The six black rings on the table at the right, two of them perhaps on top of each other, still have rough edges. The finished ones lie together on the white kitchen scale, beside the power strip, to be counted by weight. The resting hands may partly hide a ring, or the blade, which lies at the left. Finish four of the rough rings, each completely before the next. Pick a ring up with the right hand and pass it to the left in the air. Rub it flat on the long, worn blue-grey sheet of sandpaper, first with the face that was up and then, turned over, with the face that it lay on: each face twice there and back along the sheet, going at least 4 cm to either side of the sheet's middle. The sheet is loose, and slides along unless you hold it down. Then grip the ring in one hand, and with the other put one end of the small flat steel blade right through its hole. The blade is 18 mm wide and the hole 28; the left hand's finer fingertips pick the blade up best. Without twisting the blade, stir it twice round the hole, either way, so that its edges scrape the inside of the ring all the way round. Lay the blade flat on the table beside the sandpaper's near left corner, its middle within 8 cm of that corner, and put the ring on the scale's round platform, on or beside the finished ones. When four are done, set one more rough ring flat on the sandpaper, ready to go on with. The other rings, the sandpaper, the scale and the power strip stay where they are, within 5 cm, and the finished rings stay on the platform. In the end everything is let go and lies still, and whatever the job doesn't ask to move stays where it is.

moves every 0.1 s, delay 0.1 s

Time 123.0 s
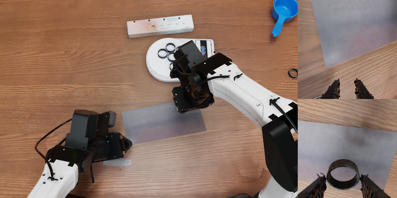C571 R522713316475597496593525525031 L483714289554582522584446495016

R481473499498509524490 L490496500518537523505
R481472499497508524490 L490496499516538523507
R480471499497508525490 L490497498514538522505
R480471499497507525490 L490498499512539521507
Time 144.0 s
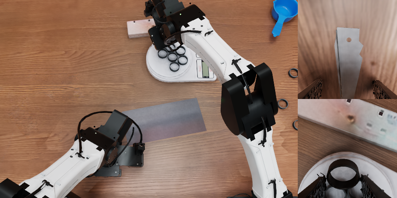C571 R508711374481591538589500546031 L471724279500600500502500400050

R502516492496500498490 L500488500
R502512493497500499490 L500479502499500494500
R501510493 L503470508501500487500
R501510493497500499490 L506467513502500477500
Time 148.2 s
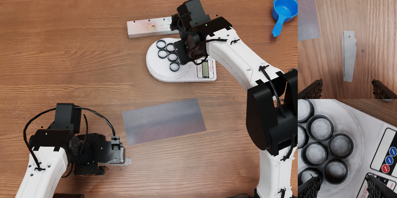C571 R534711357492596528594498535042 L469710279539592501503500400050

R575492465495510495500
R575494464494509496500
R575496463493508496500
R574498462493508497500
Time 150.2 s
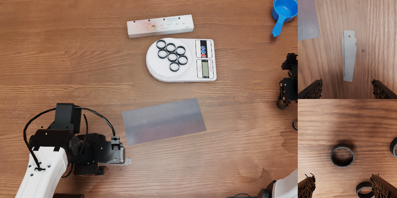C571 R603717322500600498600500503051 L469710279538592501503500400050

R500496500
R500496501
R500498500
hold
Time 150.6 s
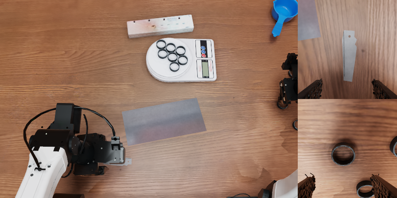C571 R603716322500600500600500503051 L469710279538592501503500400050

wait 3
R500505502
R500511502
R499519502
R499526503
R498528501
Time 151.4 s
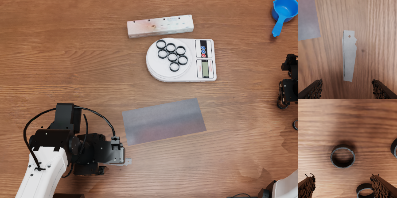C571 R603718323501600502600499503051 L469710279538592501503500400050

R497529497496500501500
R497523497496500501500
R498516498497501501500
R498512499
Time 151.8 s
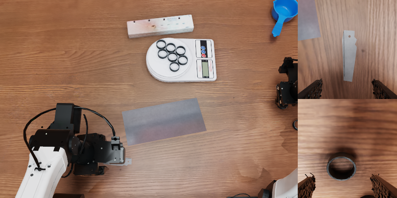C571 R603722322501600501600499503051 L469710279538592501503500400050

R498512499
R498512499
R498511499
R498509499
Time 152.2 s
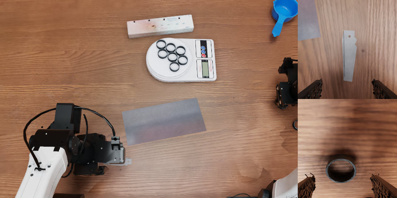C571 R603724322500600500600500503051 L469710279538592501503500400050

R499505500
R499503501
R500501501
hold
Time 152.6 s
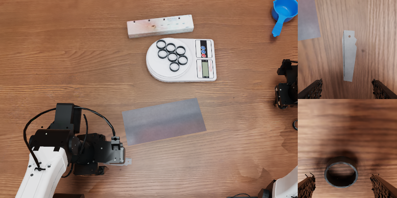C571 R603725322500600499600500502051 L469710279538592501503500400050

hold
hold
R499500500500499500460
R499500500500499500460
R500500500500499500469
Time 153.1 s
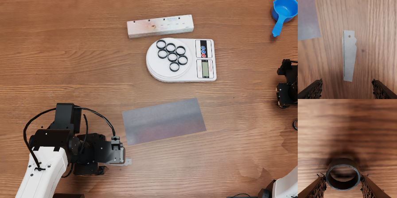C571 R603725322500600499600500502030 L469710279538592501503500400050

R500500500500499500470
R500500500500500500470
R500492500 L500499501501499499500
R500484500 L501498503502498498500
R495473503504502501490 L504496506504496496500
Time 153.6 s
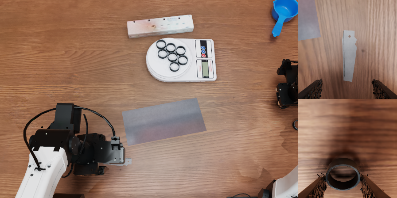C571 R603725320499600497600501502030 L469710279538592501503500400050

R491462509510505502490 L507494509505493493500
R480458515520510505490 L511492514507489489500
R468462514525514509490 L513491516507487485500
R456470507526517516490 L516490516506486481500
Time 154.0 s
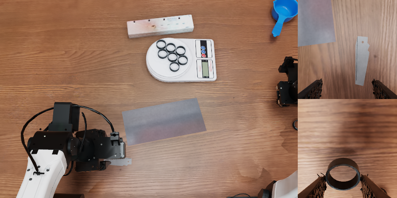C571 R598717323497599511600504496030 L471707286544589514510511401050

R449475504524518522490 L519491515505485477500
R446475504523517527490 L521490515504486474500
R444473505522515530490 L522489514502488472500
R442472504520512534490 L523488515501490471505
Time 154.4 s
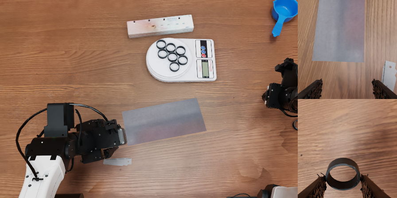C571 R585712324483592536596523486030 L475704294557577530524519405050

R441472502517510537490 L524488515500492470505
R440472500514505539490 L524490513497495468500
R439472499511502541490 L524490512494498468500
R438471498507497542490 L524490512493502468500
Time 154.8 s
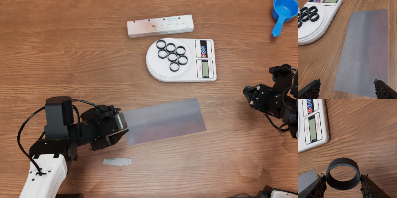C571 R566705328457568560580560489030 L482697307574551543537522410054

R437472495503493542490 L524489513492505468500
R437472493500488541490 L525490511490509469505
R438477490495485540490 L526491510488513470505
R440482488489480538490 L528489512487518473500
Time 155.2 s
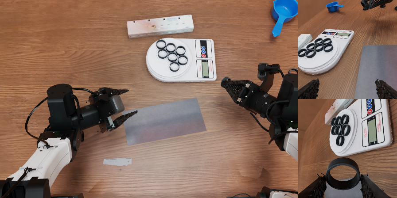C571 R546695331430537561552585508030 L489692318588525541537518409058

R441483487485477535490 L528486516486521475500
R442483488483473530490 L526482519488522480500
R442480490483470527490 L524485517486523484500
R446475495484469521490 L522489512487521490500
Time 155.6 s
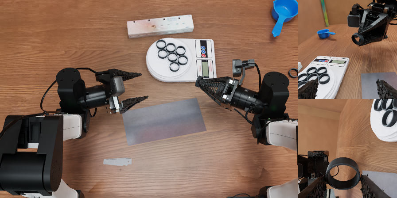C571 R527691329408513537519597512030 L497686327598505521520511403058

R449476496483468516490 L522492509486518494500
R459479496486473510490 L521495503490513497500
R468483496488477506490 L520497500493509498500
R481488497491485503490 L519501498494505499500
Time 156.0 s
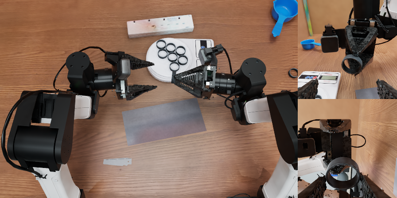C571 R511685328400502507502600502030 L504683331600501506506503400058

R490490499495491502490 L519503499495503499500
R496493501497495501490 L517503501496501500500
R498493503 L514503503496499500500
R498493504 L509503504498498500500
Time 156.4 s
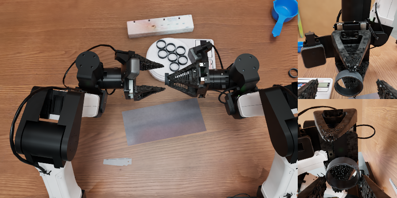C571 R509685327400501499501600496030 L509683329600500501501500400058

R498493504 L505503504
R499493505 L502503504
R499495504 L502503504
R500497503 L502503504
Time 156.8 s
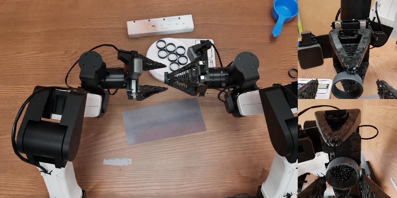C571 R509683328400501498501600497030 L510683329600500501501500400058

L502502503
L502502502
L501501502
hold
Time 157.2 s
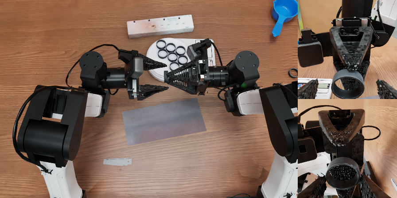C571 R509683328400500498500600498030 L510684330600500502503499400058

hold
hold
hold
L500500499500500500460
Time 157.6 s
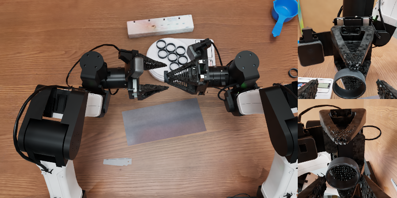C571 R509683328400500498500600498030 L510684330600500503503499400058

L500500499500500500460
L500500499500500500463
L500500500500500500471
L500500500500500500471
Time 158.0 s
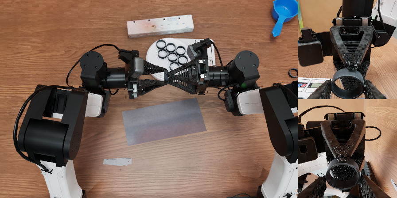C571 R509683328400500499500600498030 L510684330600500503503499400031

L500500500500500500471
R500500499500500500520
R500500499500500500520
R500500499500500500517
hold
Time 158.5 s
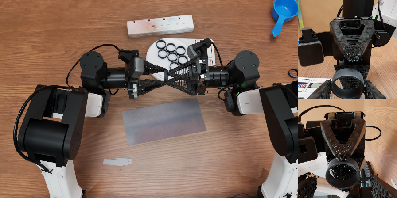C571 R509683328400500498500600498049 L510684330600500503503499400031

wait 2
R505500500 L493500499499500500490
R509501500 L486501499497499500490
R516509494499504498494 L484505497490495502490
R524517490498508497494 L482510494482491503490
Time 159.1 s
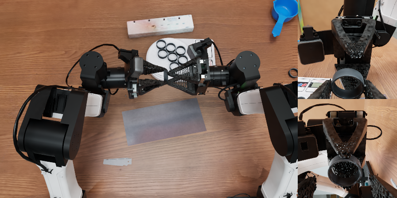C571 R510683328400501499501600498047 L509685331600501504504494400031

R528527481500512492486 L484510490477487505490
R528527477505515489489 L487506491477484506490
R527527476514515483483 L487506494476482509490
R528531478517513479488 L487510495475480511490
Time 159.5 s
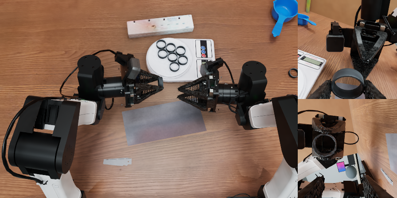C571 R519696319401513510511597479027 L506691327598513515519461410031

R529535479518508475483 L488511495476480513490
R530536480518502473489 L489512494476481515490
R526533483517497474491 L490514493476482518490
R523528487517493477500 L491514493478483520490
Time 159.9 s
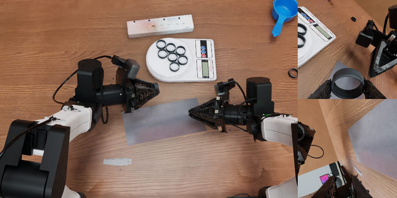C571 R528710308409538514534591476008 L502698323590537524543438434031

R517521494516491483492 L491510498481483522490
R514516501515492487495 L490506504484483523490
R509514504513494492500 L490505504485484525490
R507517501507496494500 L489507503485485527490
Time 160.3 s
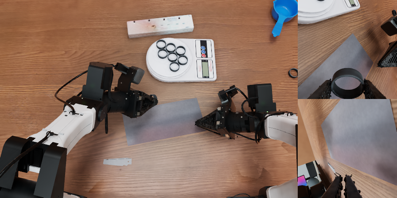C571 R532717306414550511549586487000 L500705319573566520567437461031

R504517500504497496500 L488508502486486529490
R503516501503498498500 L487509503487486531490
R504515501502499498500 L486514502487487533490
R504515499 L485519500488488535490
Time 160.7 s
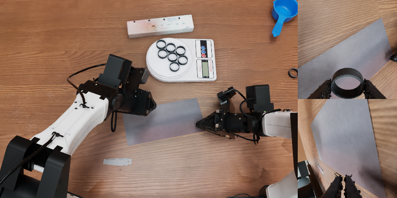C571 R533722306415552510551585490000 L498708316545589510588457479031

R509516498500502494500 L484520501490490534490
R514519496498503490500 L484519501492492534490
R520527494496505484500 L486519502495493528490
R526535492495506480500 L488520503498495523490
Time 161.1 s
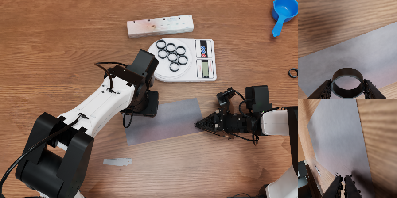C571 R533723306415552511551585491000 L496715314512599500599488488031

R531541491494508476500 L490519503500496514490
R536548490493509472500 L491518502500497509490
R538550489492509470500 L493516501500498505490
R540552488491510469500 L495517500500498503490
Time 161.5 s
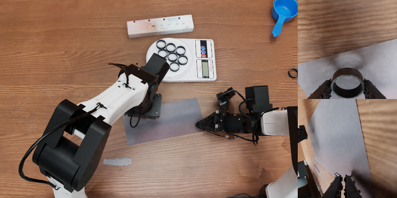C571 R533723306415552511551585491000 L495721315501600499600499491031

R540552489492510469500 L495513497
R540552488491510469500 L494510493498499502490
R540552488491510469500 L493508491497500503490
R540552488491510469500 L493507491497500503490
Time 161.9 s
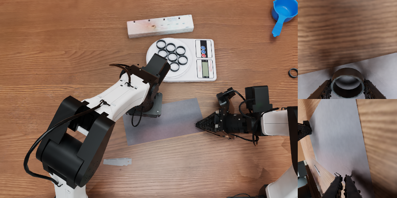C571 R533723306415552511551585492000 L495722317501600501600499491031

R539551488491510470500 L493507491497500503490
R539551488491510469500 L493506491497500502490
R539552488491510469500 L495505492
R539552488491510469500 L496504494
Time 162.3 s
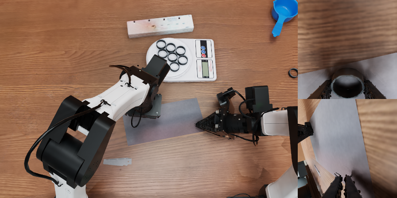C571 R533723306415552511551585491000 L495723316501600500600499491031

R540552488492509469500 L496504495
R540552488492509469500 L512503494499500498490
R539552488492509469500 L527502494500500495490
R539552488492509469500 L529502493499500495490
R539551488492509469500 L539500494498500493490
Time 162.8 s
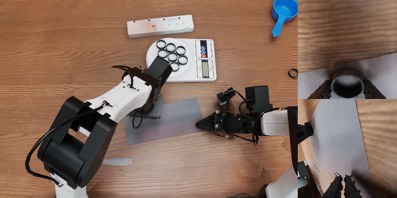C571 R533723306415552511551585491000 L495723316496600503600504492031

R539551488492509469500 L549498494497500491490
R539552489492509469500 L558497495496501489490
R539552488492509469500 L562496496496500488490
R539552488492509469500 L559495497496500488490
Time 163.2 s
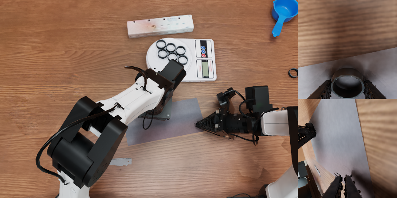C571 R533723306415552511551585491000 L502723315494600504599506491031

R539552488492509469500 L557495498496499489490
R539552488492509469500 L554496500497499490490
R539552488492509469500 L552495501498499491490
R539552488492509469500 L552493501498499491490
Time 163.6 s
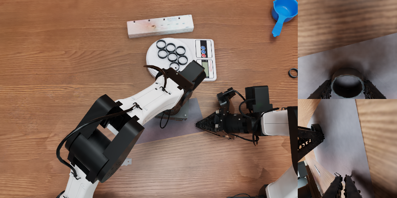C571 R533723306415552511551585491000 L515723315497600502600503491031

R539552488492509469500 L553492501498499492490
R539552488492509469500 L548492501498499492490
R539552488492509469500 L542491503499499493490
R539551488492509469500 L513492503499498498490
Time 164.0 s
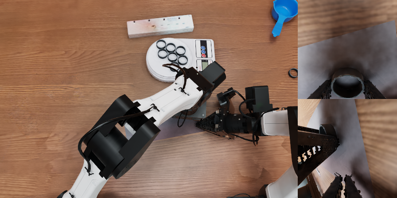C571 R533723306415552511551585491000 L528723314500600501600500490031

R539551488492509469500 L490494503499499503490
R539551488492509469500 L472498503498499507490
R539551488492509469500 L475499504499499506490
R539551488492509469500 L461499503499499505490
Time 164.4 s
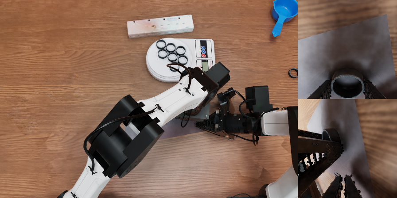C571 R533723306415552511551585491000 L527723313498600499599502490031

R539551488492509469500 L447499503499498505490
R539551488492509469500 L445498504500498505490
R539551488492509469500 L445499505501499505490
R539551488492509469500 L445499505502500505490
